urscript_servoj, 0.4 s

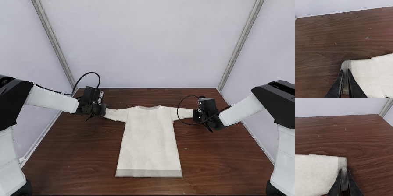R joints 19 116 47 29 19 15, 454 -303 16, 80 -8 -59, -9 -100 1, 11. L joints -19 112 59 5 -14 -9, 461 283 44, 70 1 -72, -6 -100 -7, 11. Camera -79 6 575, 77 0 -63, 0 -100 0
servoj([0.3375, 2.0185, 0.8265, 0.5108, 0.3394, 0.2591]) # right
rq_move(224) # right
servoj([-0.3379, 1.9560, 1.0330, 0.0883, -0.2386, -0.1594]) # left
rq_move(224) # left

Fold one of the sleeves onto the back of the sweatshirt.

servoj([0.3365, 2.0168, 0.8318, 0.4839, 0.3274, 0.2578]) # right
rq_move(255) # right
servoj([-0.5448, 1.8882, 1.4142, -0.3428, -0.5180, -0.1702]) # left
rq_move(255) # left
